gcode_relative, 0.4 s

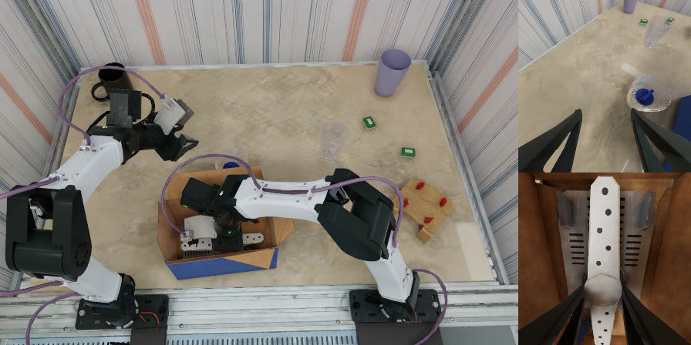R 157 83 37, -1 16 -99, 99 11 1, 42. L 385 168 155, 48 -60 -64, -78 -63 0, 60. Camera -169 -2 936, 50 0 -87, -2 -100 -1

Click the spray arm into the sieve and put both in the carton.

T1 G91 G1 X-0.3 Y-0.4 Z0.1 A0.0 B0.0 C0.0 S24.8
T2 G91 G1 X0.0 Y0.0 Z0.0 A0.0 B0.0 C0.0 S60.4
